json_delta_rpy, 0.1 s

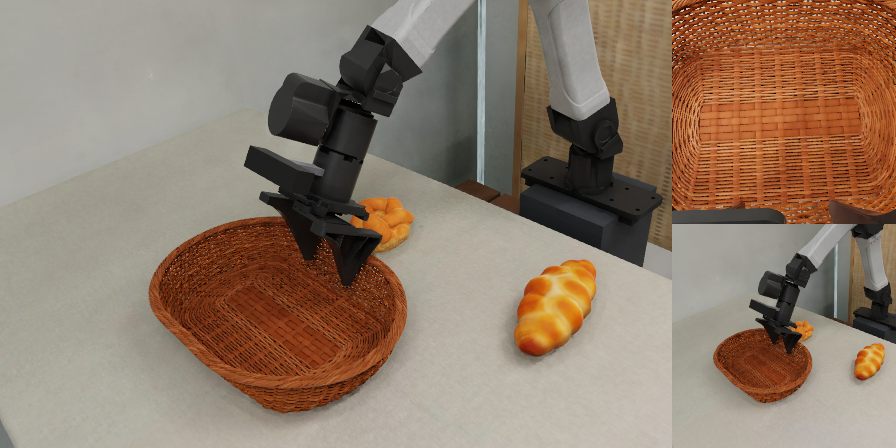R 416 -103 43, 54 0 -84, 1 -100 1, 74. Camera 792 459 548, -48 -68 -55, -77 63 -11

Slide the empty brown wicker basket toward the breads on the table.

{"arm": {"position": {"x": -0.1, "y": 0.1, "z": 12.2}, "rotation": {"roll": 0.1, "pitch": 0.3, "yaw": -0.1}}}
